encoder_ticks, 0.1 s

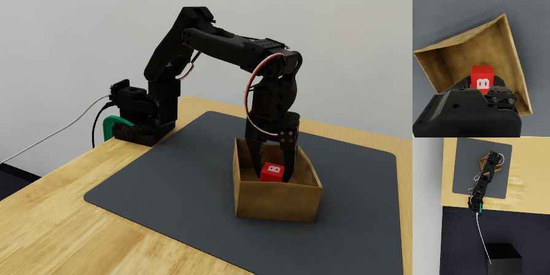R joints 23 38 -30 81 24, 245 -102 36, 2 -1 -100, 100 -4 2, 28. Camera 279 -498 275, -29 85 -44, 94 35 5
2311,2476,1707,2967,2319,28

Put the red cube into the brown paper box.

2305,2480,1720,2958,2320,0
